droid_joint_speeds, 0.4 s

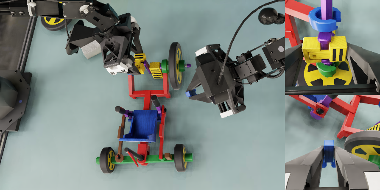R joints -6 -12 64 -41 -18 6, -2 -127 89, -10 78 -62, 87 37 32, 11. L joints 16 16 11 -19 50 -155, 83 14 90, -15 -27 -95, 99 0 -16, 51. Camera -244 -205 707, 34 29 -89, 10 -96 -27

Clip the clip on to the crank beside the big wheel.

[-0.63, 0.00, 0.19, -0.14, -0.73, 0.25, 1.00, 0.00, 0.00, 0.00, 0.00, 0.00, 0.00, 0.42]
